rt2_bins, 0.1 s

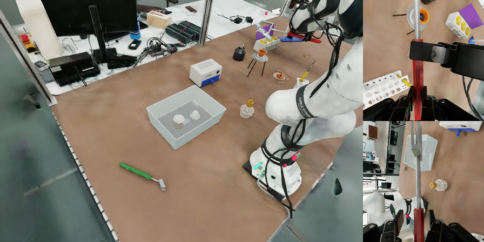R 336 63 373, -16 82 -55, 21 -52 -83, 46. L 269 37 373, 18 -56 -81, 32 -74 59, 16. Camera -57 1133 788, 48 -45 -76, -62 -78 7

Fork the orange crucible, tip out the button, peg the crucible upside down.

0 128 128 128 128 128 128 135 128 128 128 128 128 128 255
